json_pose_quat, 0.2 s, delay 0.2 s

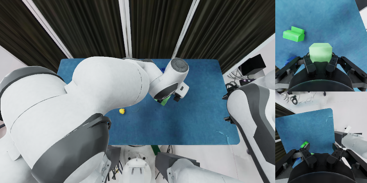R 301 -339 287, 0 0 -100, -100 4 0, 85. L 400 -101 100, -1 0 -100, -88 47 1, 65. Camera 114 21 851, 37 4 -93, 12 -99 0
{"right": {"position": [0.301, -0.339, 0.287], "rotation": [0.001, 0.694, -0.720, 0.000], "gripper": 0.085}, "left": {"position": [0.400, -0.101, 0.100], "rotation": [0.004, 0.514, -0.858, -0.004], "gripper": 0.065}}

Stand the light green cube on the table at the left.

{"right": {"position": [0.302, -0.339, 0.287]}, "left": {"position": [0.391, -0.075, 0.106], "rotation": [0.001, 0.528, -0.849, -0.001], "gripper": 0.025}}
